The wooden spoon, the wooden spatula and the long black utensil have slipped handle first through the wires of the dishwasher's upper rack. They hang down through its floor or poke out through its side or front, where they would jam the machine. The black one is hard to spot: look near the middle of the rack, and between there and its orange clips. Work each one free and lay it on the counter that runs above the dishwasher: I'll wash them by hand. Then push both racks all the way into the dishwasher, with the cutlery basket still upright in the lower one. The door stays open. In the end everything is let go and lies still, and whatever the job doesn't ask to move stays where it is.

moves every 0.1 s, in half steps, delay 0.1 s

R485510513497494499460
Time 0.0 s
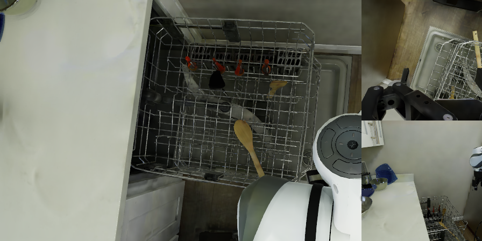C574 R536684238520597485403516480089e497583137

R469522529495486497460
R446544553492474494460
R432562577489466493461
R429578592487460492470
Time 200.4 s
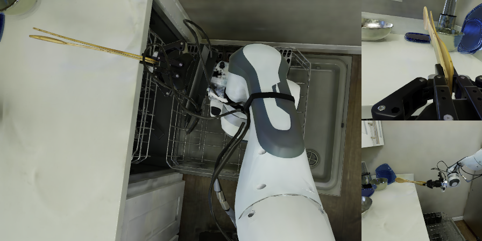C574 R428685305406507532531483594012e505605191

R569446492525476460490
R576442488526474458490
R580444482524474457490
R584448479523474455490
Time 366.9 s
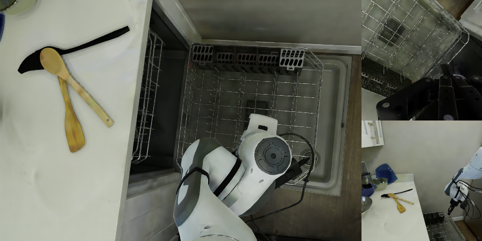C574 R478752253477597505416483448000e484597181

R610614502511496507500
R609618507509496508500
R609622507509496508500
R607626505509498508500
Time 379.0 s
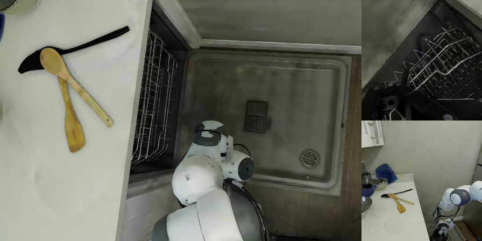C574 R426829253439577516431457442088e468668214

R501504504
R501504504
R501504504
R501504502
R501504502
R499504503
R498504501
R498504501
R501504502
R501504502
R501506502
R501506502
R501504502
R502504499
hold
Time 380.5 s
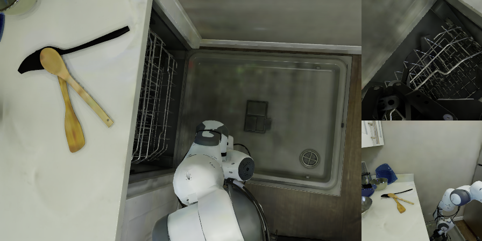C574 R426829253438577516431457442088e468668214

hold
hold
hold
hold
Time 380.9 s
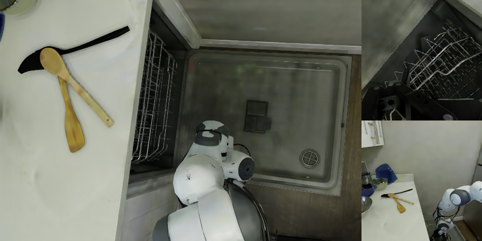C574 R426829253438577516431457442088e468669214

done
